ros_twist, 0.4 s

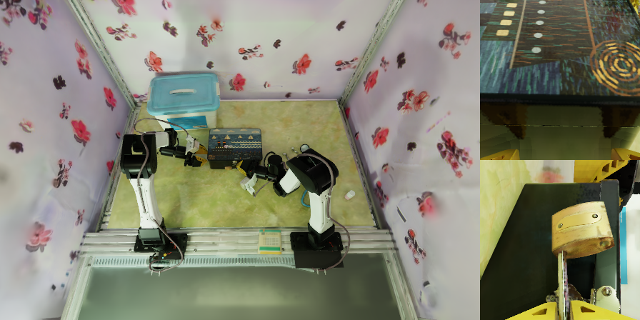R 314 -3 61, 39 90 -22, 9 20 98, 4. L 368 150 51, -3 -94 -34, -100 1 5, 40. Camera -165 -3 950, 50 -1 -87, -1 -100 0

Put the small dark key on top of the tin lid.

right_twist: {linear: {x: 0.002, y: 0.004, z: 0.000}, angular: {x: 0.03, y: 0.08, z: -0.03}}
right_gripper: {position: 0.000}
left_twist: {linear: {x: 0.001, y: -0.001, z: 0.000}, angular: {x: 0.00, y: 0.00, z: 0.00}}
left_gripper: {position: 0.041}
